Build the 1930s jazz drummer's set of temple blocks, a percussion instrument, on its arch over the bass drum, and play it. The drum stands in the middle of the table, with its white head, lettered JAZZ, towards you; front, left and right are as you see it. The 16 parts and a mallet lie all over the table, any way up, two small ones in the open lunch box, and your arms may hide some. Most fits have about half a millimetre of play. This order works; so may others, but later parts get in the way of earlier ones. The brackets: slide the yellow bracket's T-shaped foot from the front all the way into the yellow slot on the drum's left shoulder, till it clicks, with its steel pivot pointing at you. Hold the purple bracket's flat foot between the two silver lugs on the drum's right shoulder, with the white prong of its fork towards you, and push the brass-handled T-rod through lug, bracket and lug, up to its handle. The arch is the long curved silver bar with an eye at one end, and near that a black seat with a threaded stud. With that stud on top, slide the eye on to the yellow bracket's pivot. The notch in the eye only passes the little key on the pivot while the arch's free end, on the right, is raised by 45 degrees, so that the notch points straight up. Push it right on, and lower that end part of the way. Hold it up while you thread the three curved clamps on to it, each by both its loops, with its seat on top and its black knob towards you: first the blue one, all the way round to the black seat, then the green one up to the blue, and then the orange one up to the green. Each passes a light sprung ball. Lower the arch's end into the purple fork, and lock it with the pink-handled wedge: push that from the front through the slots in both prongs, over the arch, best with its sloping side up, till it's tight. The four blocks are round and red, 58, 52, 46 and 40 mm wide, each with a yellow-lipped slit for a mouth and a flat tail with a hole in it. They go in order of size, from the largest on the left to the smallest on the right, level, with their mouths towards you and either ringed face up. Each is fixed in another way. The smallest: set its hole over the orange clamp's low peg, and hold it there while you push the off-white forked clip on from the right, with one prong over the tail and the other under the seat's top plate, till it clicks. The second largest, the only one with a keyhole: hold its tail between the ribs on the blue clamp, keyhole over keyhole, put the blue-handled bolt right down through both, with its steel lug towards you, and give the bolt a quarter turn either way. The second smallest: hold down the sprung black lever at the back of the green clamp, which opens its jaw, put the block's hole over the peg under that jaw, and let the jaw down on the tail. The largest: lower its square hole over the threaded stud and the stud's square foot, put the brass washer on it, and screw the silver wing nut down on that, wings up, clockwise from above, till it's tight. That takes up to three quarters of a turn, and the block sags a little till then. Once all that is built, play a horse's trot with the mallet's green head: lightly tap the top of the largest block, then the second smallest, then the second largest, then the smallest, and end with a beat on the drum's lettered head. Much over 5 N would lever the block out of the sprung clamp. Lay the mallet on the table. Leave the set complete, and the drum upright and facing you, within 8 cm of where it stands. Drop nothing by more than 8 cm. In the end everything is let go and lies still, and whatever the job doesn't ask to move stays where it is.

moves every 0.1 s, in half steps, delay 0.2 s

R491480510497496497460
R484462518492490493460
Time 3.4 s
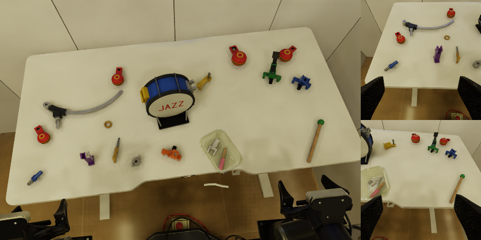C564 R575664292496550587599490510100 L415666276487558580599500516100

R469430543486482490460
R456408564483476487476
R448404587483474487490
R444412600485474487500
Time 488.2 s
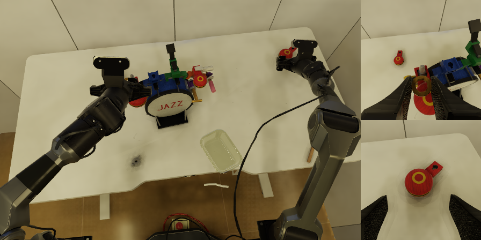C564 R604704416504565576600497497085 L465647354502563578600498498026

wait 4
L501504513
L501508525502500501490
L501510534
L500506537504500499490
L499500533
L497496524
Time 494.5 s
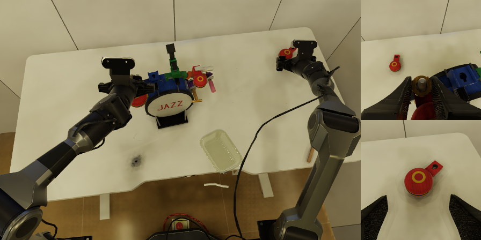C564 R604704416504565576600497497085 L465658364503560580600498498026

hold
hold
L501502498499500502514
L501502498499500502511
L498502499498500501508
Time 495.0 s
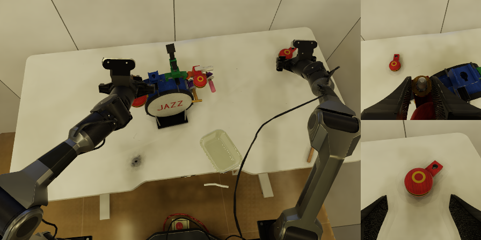C564 R604704416504565576600497497085 L465659364502560580600498498028

hold
hold
hold
hold
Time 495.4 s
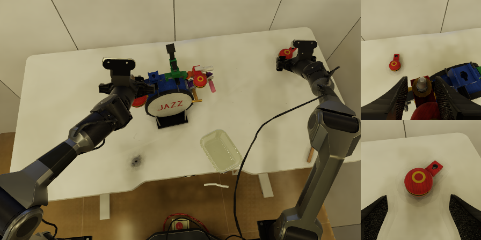C564 R604704416504565576600497497085 L465659363503560580600499498036

hold
hold
hold
hold
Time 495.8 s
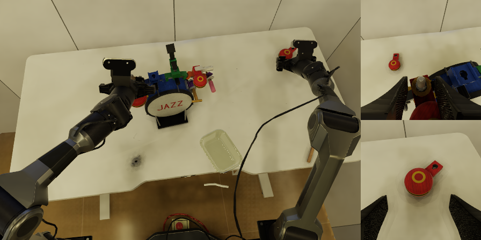C564 R604704416504565576600497497085 L465659363503561579600498498036

hold
hold
hold
L501494490
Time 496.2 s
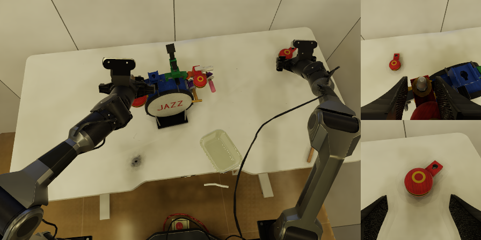C564 R604704416504565576600497497085 L465659363502561579600499498036

L500486479
L497472460500502500521
L499460437500504500521
L498466420496514501510
L494478411493522502500
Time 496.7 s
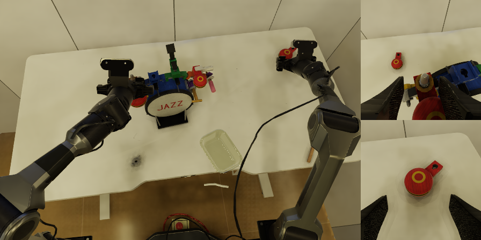C564 R604704416504565576600497497085 L464656359502561579600499499056

L493488417491524504500
L496496413491528504500
L497500410488532505500
L497504416488532505500
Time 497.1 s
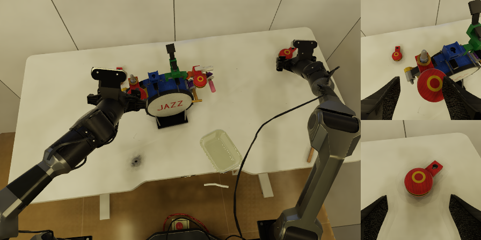C564 R604704416504565576600497497085 L462652346510565576599500488057

L506532435491532504500
L511560453494532505500
L515560471498526501500
L516562482502522499500
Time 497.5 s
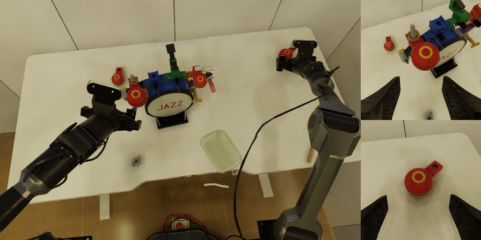C564 R604704416504565576600497497085 L463657335520570568595502470057

L517564486503520497500
L516574488505522497500
L513552491503516497500
L510558488504516495500
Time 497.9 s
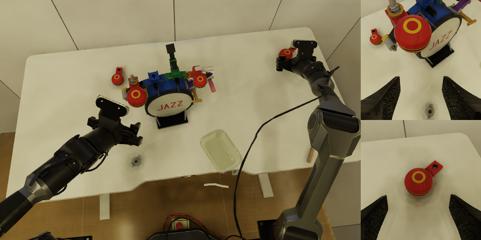C564 R604704416504565576600497497085 L464668332527571565591502459057

L506566481504514495500
L503580476504516495500
L503560482503512497500
L500556477506512495500
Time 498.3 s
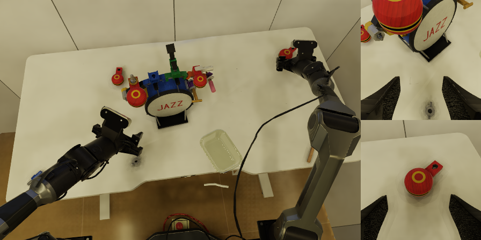C564 R604704416504565576600497497085 L464680329533571563588501452057

L497558468506512493500
L493572458504514495500
L497552468505512497500
L492544464506508495500
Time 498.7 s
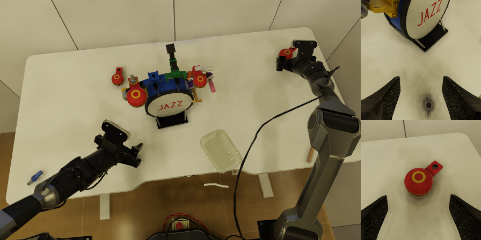C564 R604704416504565576600497497085 L463690324538569561585500447057

L486540463506506493500
L483542460506506493500
L486536463504506493500
L492526469506506495500
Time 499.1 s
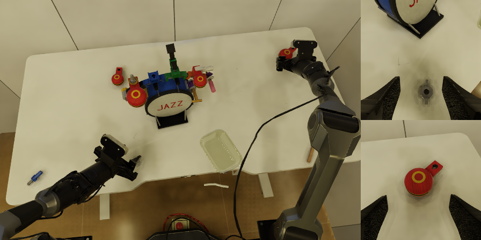C564 R604704416504565576600497497085 L461698318542568560583499444057

L493518473506506495500
L492514477505504497500
L493512479
L495512482
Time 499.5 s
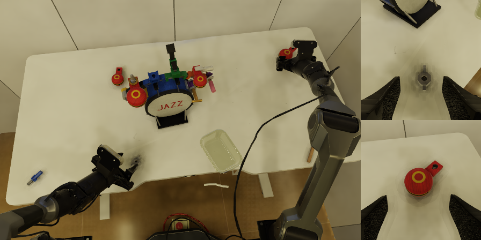C564 R604704416504565576600497497085 L459701314544566561581499442057

L493510481
L493510481503500497500
L493510481
L496506486
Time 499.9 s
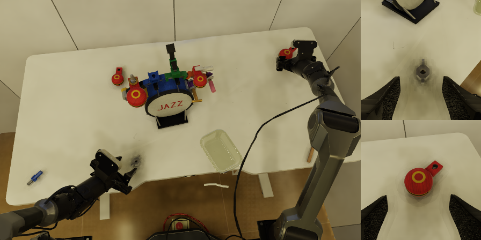C564 R604704416504565576600497497085 L458703312545566561581500441057

L496502493
L497502495
L500502494
L500502492
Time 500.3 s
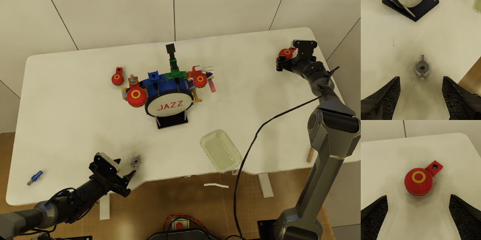C564 R604704416504565576600497497085 L457704311545565562581500442057

L500502492
L500502494
L500502494
L500502494
L500502494
L500502494
L500502494
L500502492
L502502492
L502502492
L500502494
L500500494
L500500494
L500502494
L500500494
L500500492
L502502492
L502502492
L500500494
L500500494
L500502494
R500506508 L506508500501504498500
R500512515502500501500 L511512505
R500520527504502501500 L518518516501506496500
R500520535506502502500 L524518526504506495500
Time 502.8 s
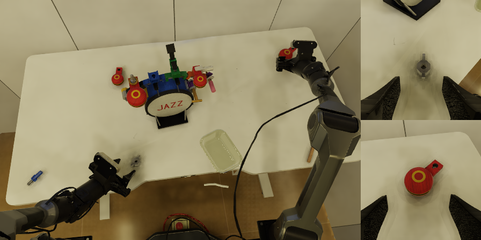C564 R604706416504566575600497497085 L457705311544566561581499442057

R499508531506502500500 L521510521506506495500
R499504531 L520508518506504495500
R497500530 L518508516505504497500
R495498526 L516504515
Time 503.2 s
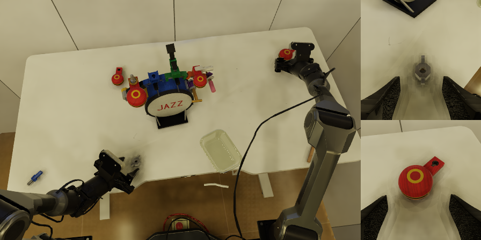C564 R605711420505565576600498495085 L460709314546566560580498440057

R494500521 L515502515
R492500521 L513504512
R492500521 L516506511
R491500518 L514502508
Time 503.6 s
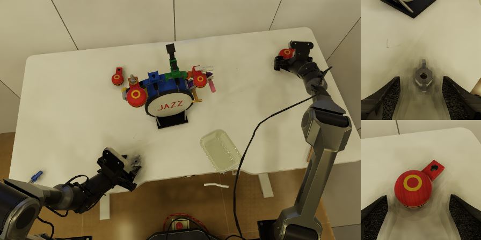C564 R606713423506564576600498494085 L461711317546566560580499439057

R489500516 L514502508
R489502516 L514502508
R490498514 L512500508
R489496509 L511496505
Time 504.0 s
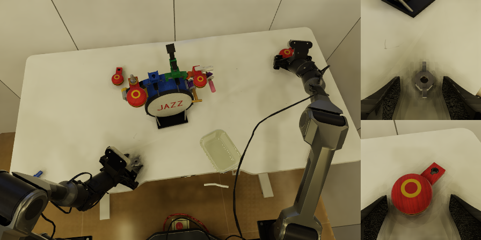C564 R606714425506564577600498494085 L462713318546566560580499439057

R490492505499498502460 L510494503503500497460
R490490505502498501460 L508494500503500497460
R490490505502496501460 L506494500503502497460
R490492505502496501460 L506494500503502497477
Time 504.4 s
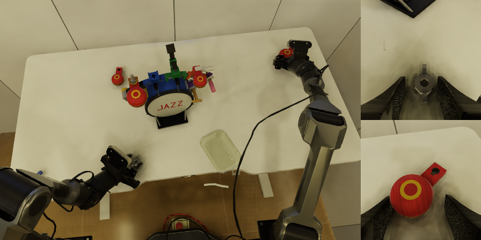C564 R606715426506564576600498493052 L463713319546565560580499440024

R492492506500498500460 L506494500503502497477
R493492504500498500460 L506494500503502497477
R493490504502498501460 L506494500
R493490504 L506494500
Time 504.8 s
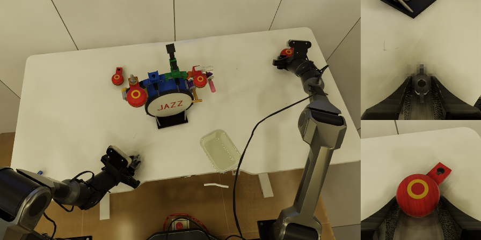C564 R606715426506564576600498494051 L463713319546565560580499440024

R493492504 L506494500
R494492505 L506494500
R495492503 L504496499
R495492503 L503498497
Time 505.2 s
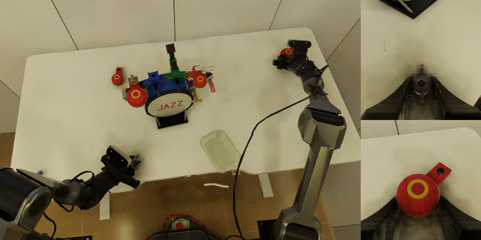C564 R606715426505564577600498494051 L463713319547565560580499440024

R493492504
R493492504
R495492503 L499502496
R495492503 L499502496
